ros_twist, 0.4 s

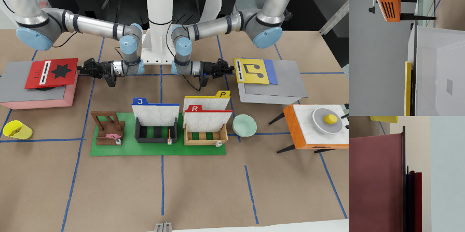R 261 -414 123, 7 -100 1, -1 1 100, 28. L 267 381 116, 8 100 1, 0 1 -100, 27. Camera 853 14 801, -42 6 -91, 5 100 4

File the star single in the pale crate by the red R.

right_twist: {linear: {x: 0.004, y: -0.052, z: 0.001}, angular: {x: 0.00, y: 0.00, z: 0.00}}
right_gripper: {position: 0.027}
left_twist: {linear: {x: 0.005, y: 0.052, z: 0.002}, angular: {x: 0.00, y: 0.00, z: 0.00}}
left_gripper: {position: 0.027}
